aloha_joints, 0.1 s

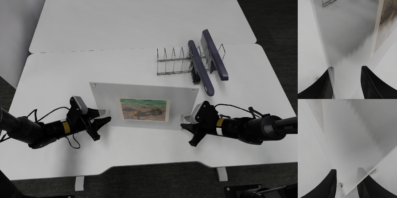R joints 4 100 -21 -61 -37 19, 268 -145 66, 42 61 -67, 80 -59 -3, 24. L joints 5 118 -28 69 -63 -13, 309 155 71, 45 -78 -44, -84 -53 10, 32. Camera 16 7 701, 49 -3 -87, -5 -100 0
[0.087, 2.063, -0.489, 1.207, -1.091, -0.229, 0.32, 0.064, 1.746, -0.363, -1.064, -0.646, 0.334, 0.24]

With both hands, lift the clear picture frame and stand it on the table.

[0.090, 2.075, -0.482, 1.207, -1.097, -0.269, 0.42, 0.068, 1.756, -0.375, -1.037, -0.662, 0.368, 0.30]
